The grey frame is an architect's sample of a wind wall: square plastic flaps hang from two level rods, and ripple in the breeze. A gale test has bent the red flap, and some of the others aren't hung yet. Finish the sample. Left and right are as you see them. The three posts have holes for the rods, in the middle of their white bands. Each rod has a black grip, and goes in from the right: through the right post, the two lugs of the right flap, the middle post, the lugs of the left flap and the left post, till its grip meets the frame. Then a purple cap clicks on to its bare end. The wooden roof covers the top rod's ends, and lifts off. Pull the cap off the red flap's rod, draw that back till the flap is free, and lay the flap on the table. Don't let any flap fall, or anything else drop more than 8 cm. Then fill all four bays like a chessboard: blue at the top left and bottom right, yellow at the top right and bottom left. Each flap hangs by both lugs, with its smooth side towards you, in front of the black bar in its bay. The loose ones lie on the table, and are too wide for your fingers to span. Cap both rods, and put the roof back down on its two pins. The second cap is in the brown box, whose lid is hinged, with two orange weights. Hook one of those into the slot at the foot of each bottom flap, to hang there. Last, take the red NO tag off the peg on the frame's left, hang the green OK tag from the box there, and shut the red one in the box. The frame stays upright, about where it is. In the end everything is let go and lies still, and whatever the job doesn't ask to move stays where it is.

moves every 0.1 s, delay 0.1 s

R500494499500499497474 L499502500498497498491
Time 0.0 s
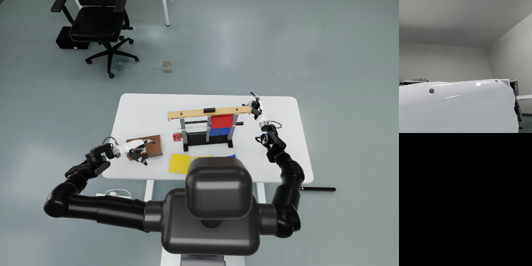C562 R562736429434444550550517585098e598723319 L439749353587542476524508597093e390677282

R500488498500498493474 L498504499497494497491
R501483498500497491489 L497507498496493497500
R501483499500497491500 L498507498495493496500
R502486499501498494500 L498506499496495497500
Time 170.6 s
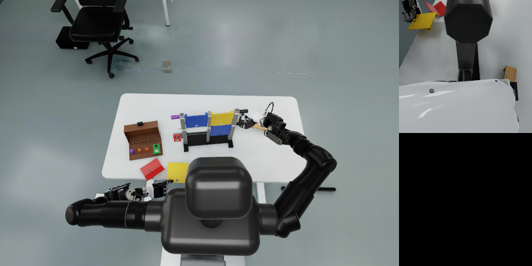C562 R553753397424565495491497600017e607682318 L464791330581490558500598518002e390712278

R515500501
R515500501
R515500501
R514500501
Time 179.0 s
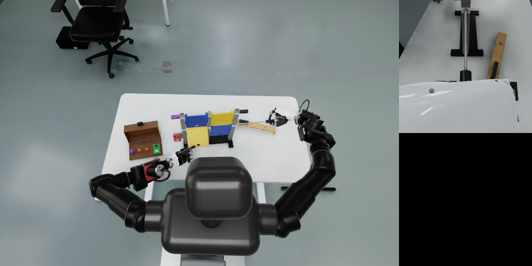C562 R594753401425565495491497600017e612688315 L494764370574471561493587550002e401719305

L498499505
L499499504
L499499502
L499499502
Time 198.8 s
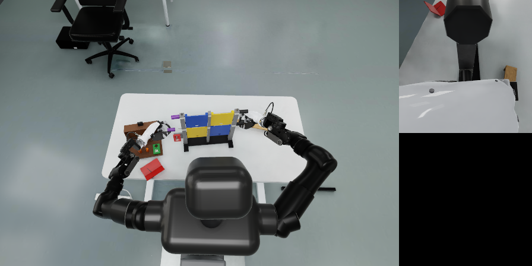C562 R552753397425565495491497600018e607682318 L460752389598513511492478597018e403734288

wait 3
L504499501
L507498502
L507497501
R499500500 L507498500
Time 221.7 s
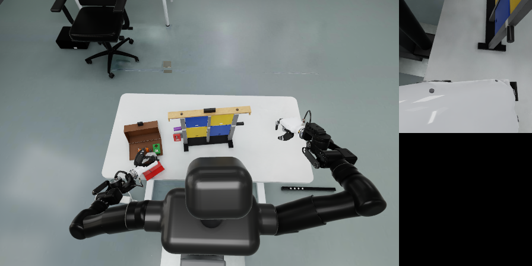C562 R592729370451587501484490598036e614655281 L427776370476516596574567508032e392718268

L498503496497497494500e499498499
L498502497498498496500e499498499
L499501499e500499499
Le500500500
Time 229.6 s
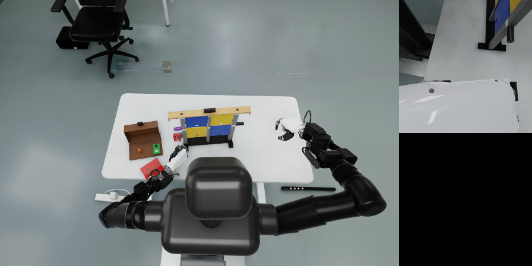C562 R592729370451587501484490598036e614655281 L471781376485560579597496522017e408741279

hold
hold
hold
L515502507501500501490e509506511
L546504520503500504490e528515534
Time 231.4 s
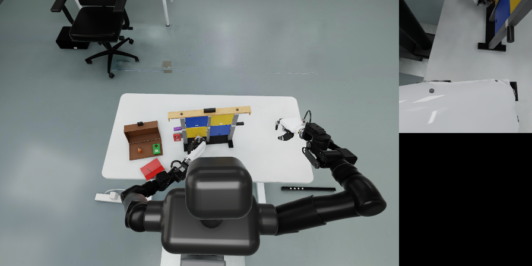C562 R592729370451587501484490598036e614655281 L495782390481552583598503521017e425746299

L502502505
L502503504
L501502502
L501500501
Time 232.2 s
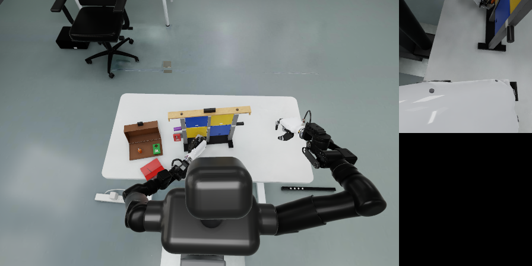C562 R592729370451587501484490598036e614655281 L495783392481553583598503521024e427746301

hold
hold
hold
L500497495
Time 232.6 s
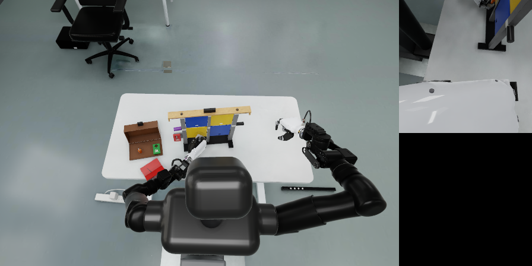C562 R592729370451587501484490598036e614655281 L495783392481553583598502521025e427746300

L502494490
L503493487
L502496490
L501496490500500501509
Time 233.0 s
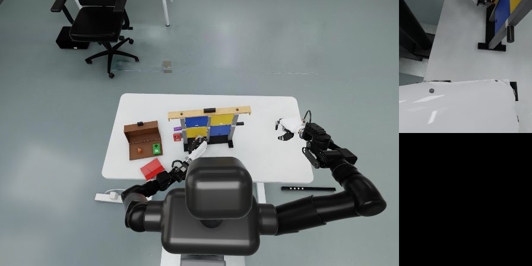C562 R592729370451587501484490598036e614655281 L496780388482553583598502521025e425746299

L501495488500500501509
L501493486500500500506
L501493487
L501496491
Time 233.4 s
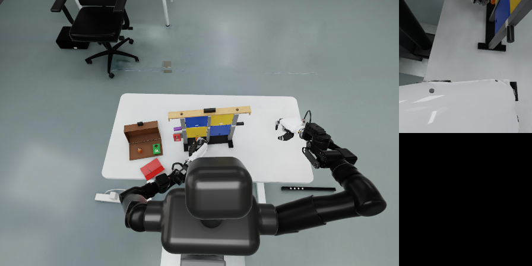C562 R592729370451587501484490598036e614655281 L497778385481553583598502521030e424746298

L500499496
L499501498
hold
hold
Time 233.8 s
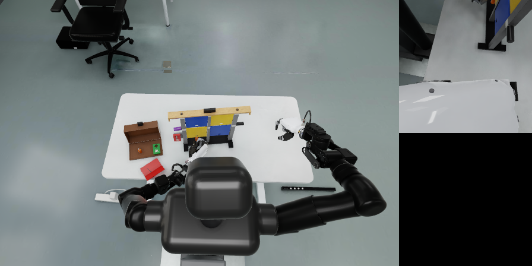C562 R592729370451587501484490598036e614655281 L497777383481553583598502521030e423746296

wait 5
L498501499499500499500e499500497
L492501496498500496500e495502488
L482500492496498493500e491504475
L472500486495497491500e488505463
L463499481495497491500e486503453
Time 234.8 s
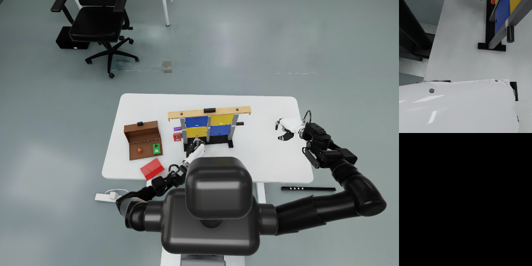C562 R592729370451587501484490598036e614655281 L492776381484556581597495523030e420747290

L454498477496496492500e485498446
L450496473497496494500e485493443
L449493470498497496500e487488443
L452490468e489483445
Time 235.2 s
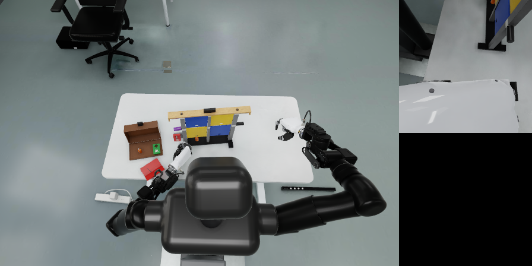C562 R592729370451587501484490598036e614655281 L473771374486559579595485528030e415746270

L458490468499500502500e491480451
L467491470500501504500e493480460
L477494476500502504500e495483471
L487497485e497489482
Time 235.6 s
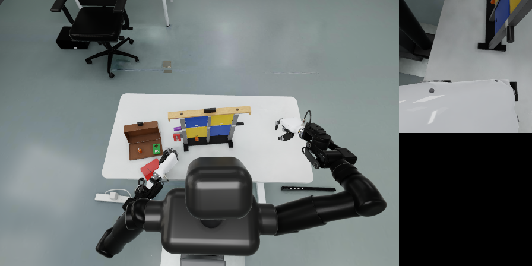C562 R592729370451587501484490598037e614655281 L457765362485558580596488527030e412739252

L495500493e499495493
L499500498
hold
hold
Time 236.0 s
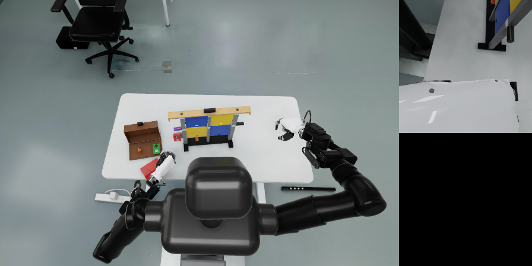C562 R592729370451587501484490598037e614655281 L455765360484558580596489527030e411737249

hold
L498502501e499500501
L493510504499500501500e496499505
L484522507497500503500e493499510
L475529511497500504500e490498515
L465533513497499504500e488497518
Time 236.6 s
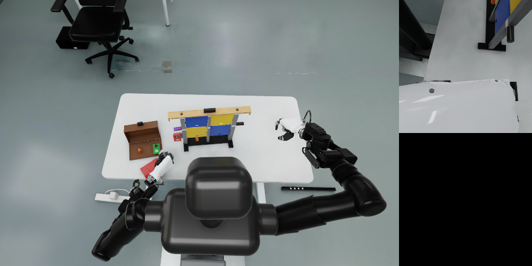C562 R592729370451587501484490598037e614655281 L451771362483560578596491527030e410736251

L456532515498498505500e487496520
L450529516498497506500e487494521
L446524516498496506500e487494521
L445517516499495505500e488493520
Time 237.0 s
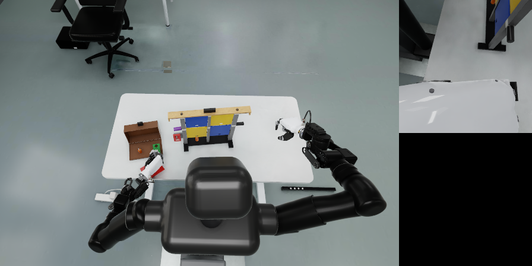C562 R592729370451587501484490598037e614655281 L431784368476562575595499531030e404734259

L449511513500495505500e490493517
L459505510500496504500e493494513
L475502507500498503500e496497508
L490500504e498499504
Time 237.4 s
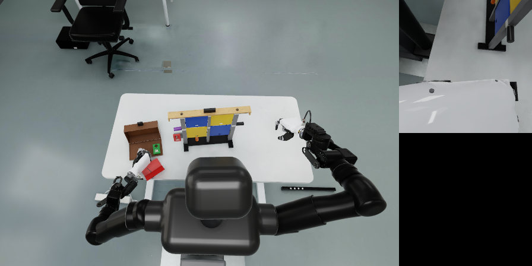C562 R592729370451587501484490598037e614655281 L416788371469561573593503536031e401732264

L497500502
hold
hold
hold
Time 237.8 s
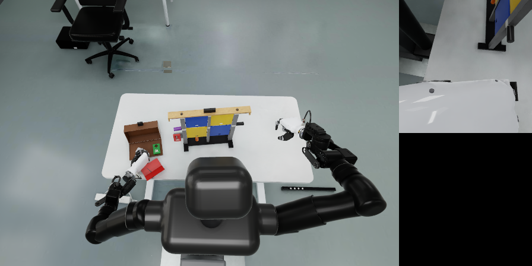C562 R592729370451587501484490598037e614655281 L414787372469560573593504536031e401732265

hold
L500502501
L499504503
L499504504
L500503504
L500503503
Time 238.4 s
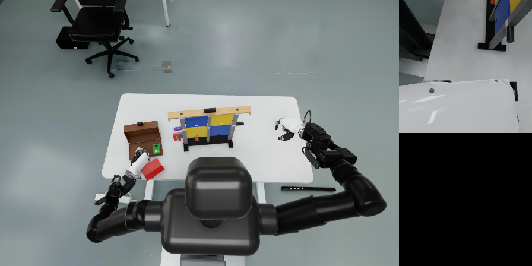C562 R592729370451587501484490598037e614655281 L413789373469560573593505536031e401733266

L500503503
L500503503
L500503503
L500503502
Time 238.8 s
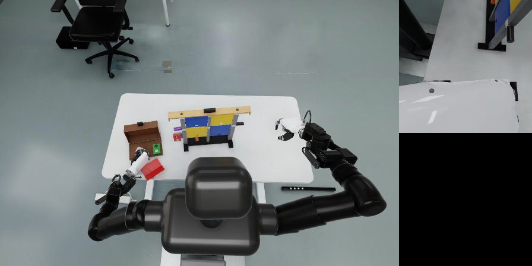C562 R592729370451587501484490598037e614655281 L413790374469560573593505536031e402734268

L500503503
L500503503
L500503503
L500504503
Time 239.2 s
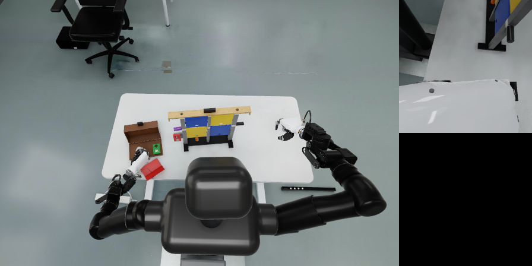C562 R592729370451587501484490598037e614655281 L412791375469560573593505536031e402735269

L500503503
L500501502500500499466
L501500501500500499466
L500501500500499500488
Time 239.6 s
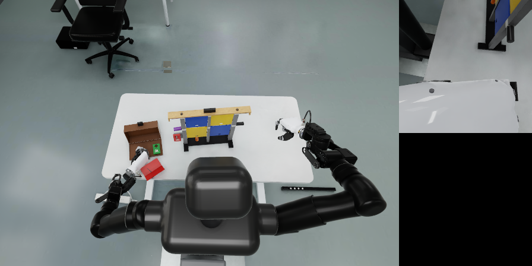C562 R592729370451587501484490598037e614655281 L412792375469560573593504536017e403735270

L500501500500499500488
L501500500500500500488e497497502
Le497497502
hold
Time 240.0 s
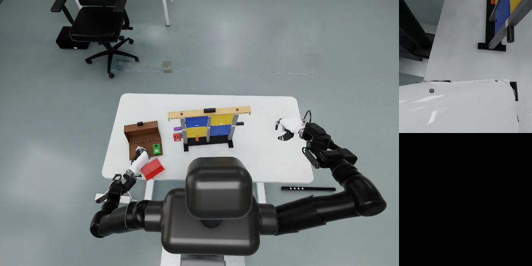C562 R592729370451587501484490598037e614655281 L412792375469560573593504537017e402735270

hold
hold
L500495500
L500489500
L499484500
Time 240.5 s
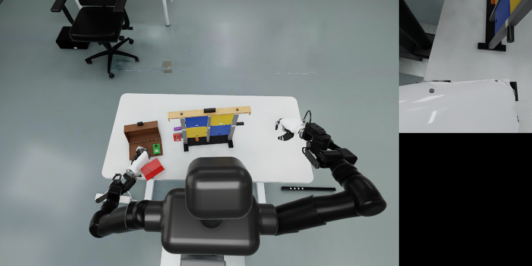C562 R592729370451587501484490598037e614655281 L413791375469560573593504536017e402734270

L499485499
L499486499
L499486499
L499485499
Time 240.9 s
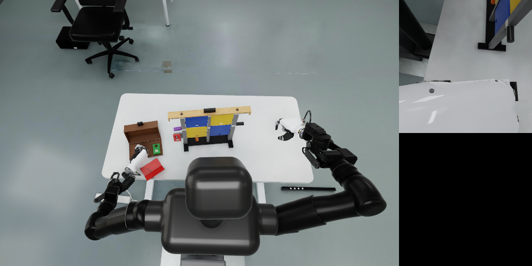C562 R592729370451587501484490598037e614655281 L413785375469560573593504536017e399731268

L499484500
L499485500
L499486500
L499492499
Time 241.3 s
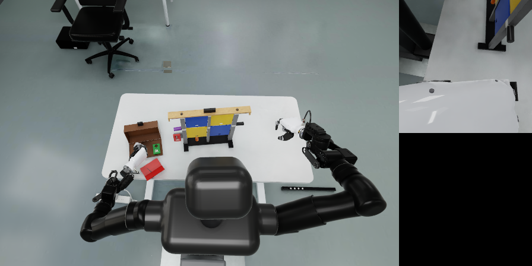C562 R592729370451587501484490598037e614655281 L413778375469560573593504536017e397728266

L499497499
hold
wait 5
L521505502500504499490e504506503
L576514505498514498490e513521513
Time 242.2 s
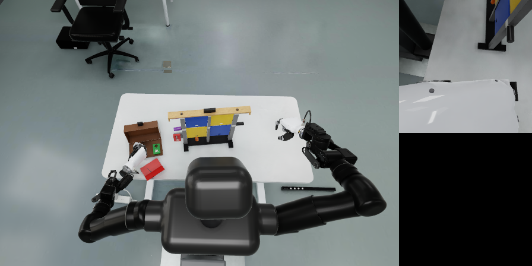C562 R592729370451587501484490598037e614655281 L414778375469560573593505536017e398728267

L640513505499526497490e525536526
L602498506502518496490e519526520
L609482503506520496490e524526525
L628480492507525500490e530527532
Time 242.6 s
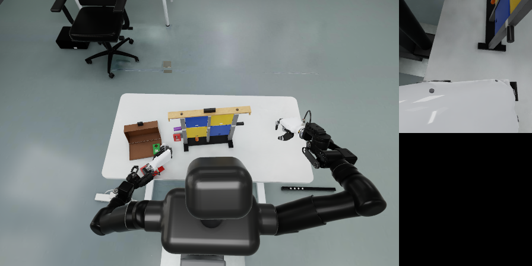C562 R592729370451587501484490598037e614655281 L454783376490562578599504509017e404737274

L615471491508522497490e528522529
L549478500506509498490e514509515
L512493501
L502500500
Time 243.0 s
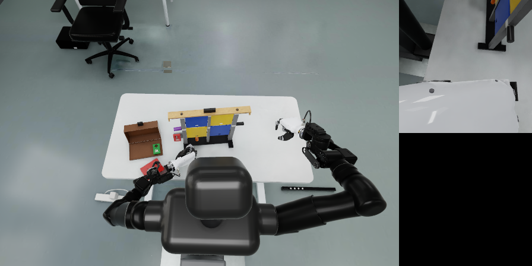C562 R592729370451587501484490598037e614655281 L486776373509556582599503487017e412743282

hold
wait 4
L505501503e503502505
L519505510499500499490e512505516
L538509519498501499490e523508531
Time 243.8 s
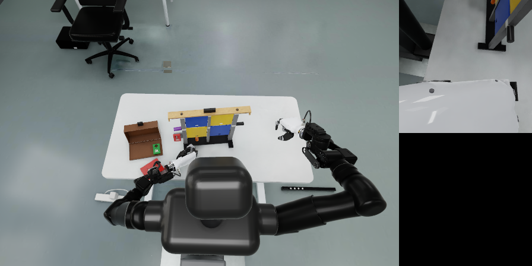C562 R592729370451587501484490598037e614655281 L489777374509556582599503487017e413744284

L555508525499503500490e534508544
L566503527501504501490e541504550
L570498525503505504490e545497551
L566493521505506506490e544492546
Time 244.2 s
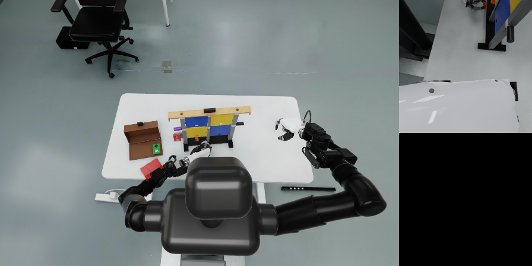C562 R592729370451587501484490598037e614655281 L513783383511559580598507482017e427746301

L554490516506505505490e537490536
L535491511504503503490e525491522
L515493506e511496510
L504498502
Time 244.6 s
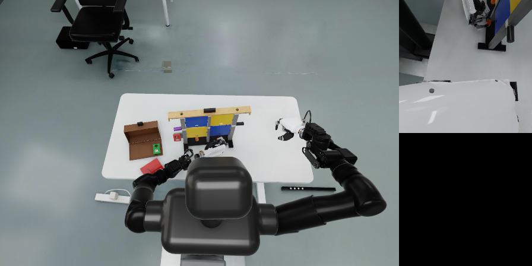C562 R592729370451587501484490598037e614655281 L528780388512555583597513477017e438743312

hold
hold
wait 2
L499501505
L499502511
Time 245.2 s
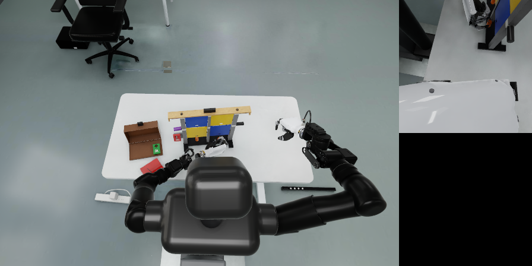C562 R592729370451587501484490598037e614655281 L527781388512555583597513477017e439743313

L499502513
L500501512
L500501509
L501501507e503493509
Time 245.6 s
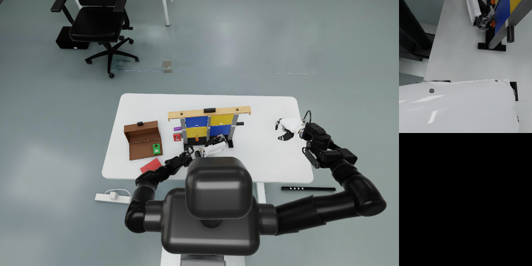C562 R592729370451587501484490598037e614655281 L527782393512555583596513477017e441741315

L501502505e502493508
L498500507
L498501504
hold
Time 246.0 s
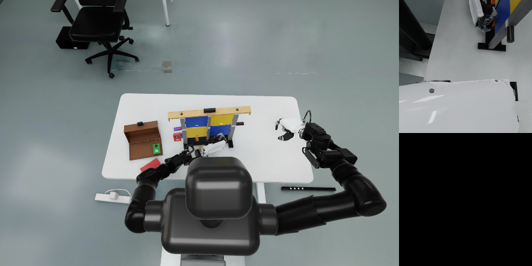C562 R592729370451587501484490598037e614655281 L527783395512555583597513478017e441740317

L501500499500501500519
L501500499500501500519
L500500500500500500513
hold
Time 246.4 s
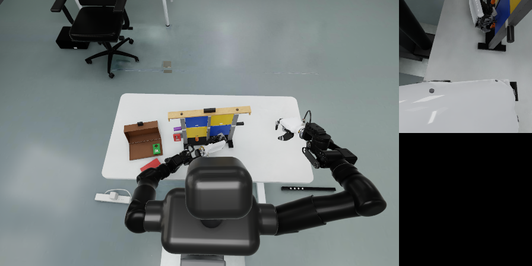C562 R592729370451587501484490598037e614655281 L527783395512555583596513477024e442740317

hold
hold
hold
L499497495
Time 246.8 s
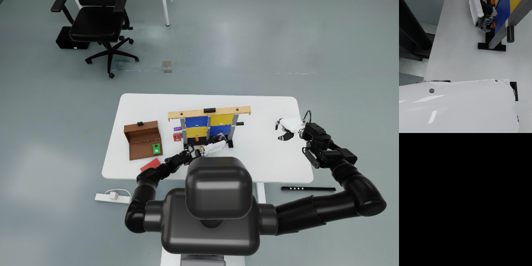C562 R592729370451587501484490598037e614655281 L527783395512555583596513477024e441740317

L498494490
L497493488
L496496492
L497495491500500500510
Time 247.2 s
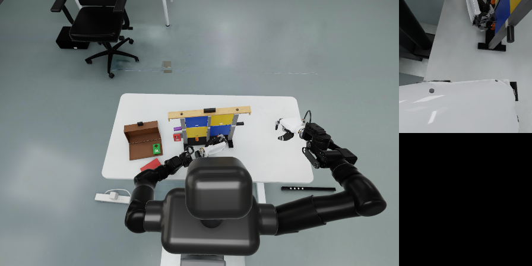C562 R592729370451587501484490598037e614655281 L527781391512555583596513477024e438740316

L498493490500500500510
L499492488500500500506
L498492488
L498496492
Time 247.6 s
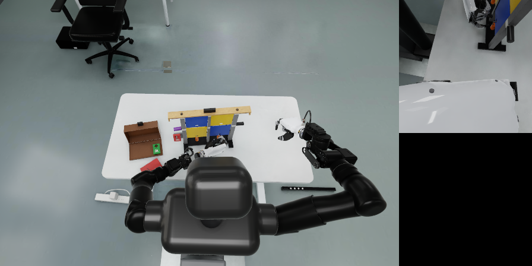C562 R592729370451587501484490598037e614655281 L527778387512554583596513477031e435741314

L498499497
hold
hold
hold
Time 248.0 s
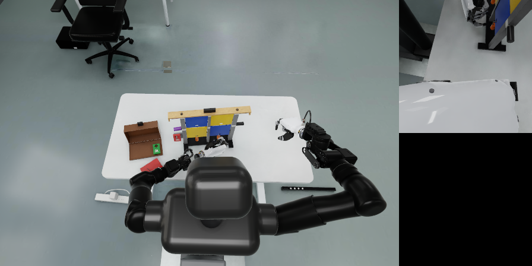C562 R592729370451587501484490598037e614655281 L527777385512554583596513477031e434740314

hold
L500501499501501502500e499498501
L501501495504504507500e496493506
L500499491508509514500e492485513
L495498489512512520500e488477518
L487500489516513525500e485470521
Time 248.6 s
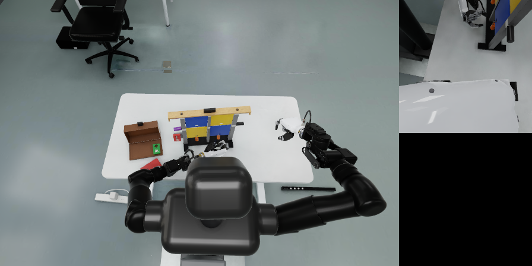C562 R592729370451587501484490598037e614655281 L527779381512551585591529470031e432737317

L476501492518513529500e484463522
L464500496520512531500e482457521
L451498501521511532500e482453519
L441495506520509532500e482450514
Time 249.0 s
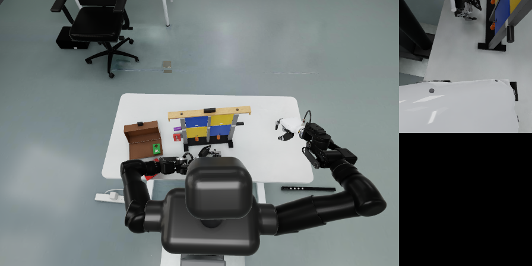C562 R592729370451587501484490598037e614655281 L513784374510532594557576468031e424720325

L434489511519506531500e483450510
L432483512518503528500e484452505
L434479511516501524500e485456501
L441476510513500520500e487461498
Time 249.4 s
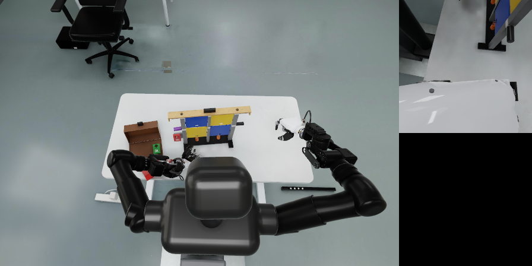C562 R592729370451587501484490598037e614655281 L484782376506514599517597485031e418703328

L451476508511499516500e490468496
L463480506509498511500e493476496
L479487504505499506500e496486497
L493492503502500502500e498494498
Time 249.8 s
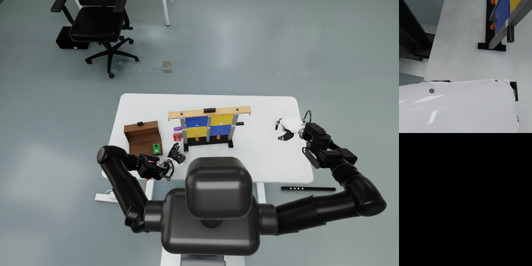C562 R592729370451587501484490598037e614655281 L468775377503504600500600496031e415693327

L499496502
hold
hold
hold
L500499504501500500530
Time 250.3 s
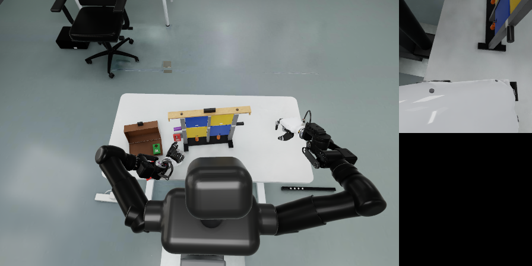C562 R592729370451587501484490598037e614655281 L468775378503504600500600496031e414691326

L500499508500500500530
L500499513500500500531
L499499515501500500519
L500499511501500500510e508494505
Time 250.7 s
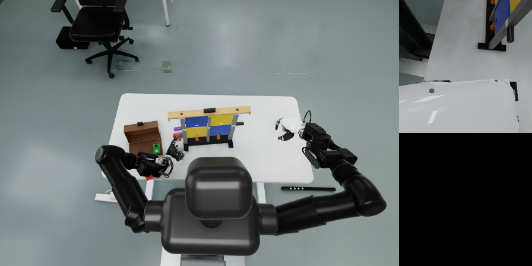C562 R592729370451587501484490598037e614655281 L468774381503504600500600496070e415691326

L500500510e510492506
L503497514
L501498515
L500500510
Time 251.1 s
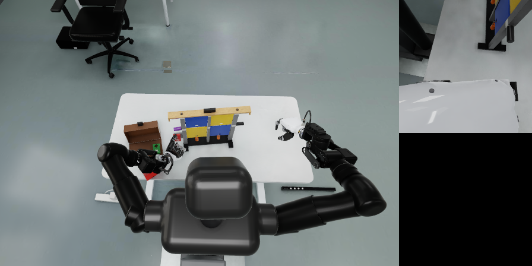C562 R592729370451587501484490598037e614655281 L467774386502504600500600496074e417689328

L500500504500501500460
L501500501500501500460
L500500501500500501460
L499500501500500501460
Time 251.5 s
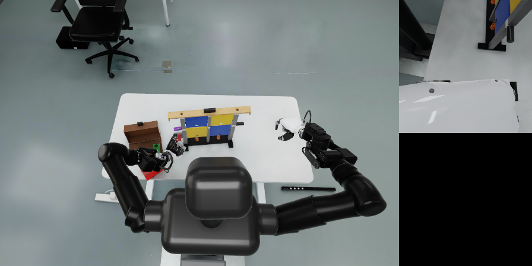C562 R592729370451587501484490598037e614655281 L467774387503504600500600497059e418689328

L500500501500500500460
L500498499
L500495497
L500495494
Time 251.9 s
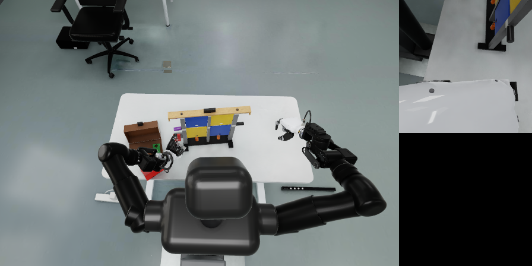C562 R592729370451587501484490598037e614655281 L467774387503504600500600496060e418689328

L500496493e504492502
L500497493e506492502
L504496494
L503497494
